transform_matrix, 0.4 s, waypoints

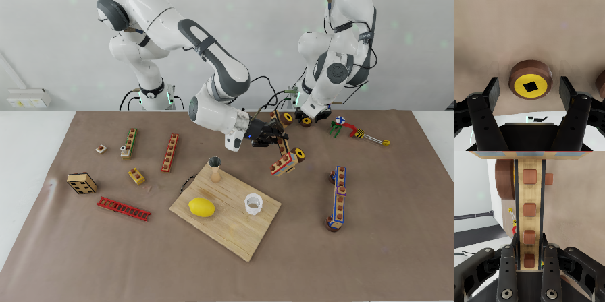R 465 155 174, -6 86 -50, 3 -50 -87, 32. L 242 325 27, -27 1 -96, -2 -100 -1, 70. Camera 1043 -50 897, -59 1 -81, 1 100 1
right matrix: 0.998 0.027 -0.059 0.465 0.064 -0.501 0.863 0.155 -0.006 -0.865 -0.502 0.174; gripper: 0.032
left matrix: 0.963 -0.021 -0.270 0.242 -0.018 -1.000 0.013 0.325 -0.270 -0.008 -0.963 0.027; gripper: 0.070

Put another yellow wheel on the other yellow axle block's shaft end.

right matrix: 0.998 0.027 -0.059 0.465 0.064 -0.501 0.863 0.155 -0.006 -0.865 -0.502 0.175; gripper: 0.000
left matrix: 0.965 -0.020 -0.260 0.237 -0.019 -1.000 0.007 0.324 -0.260 -0.002 -0.966 0.014
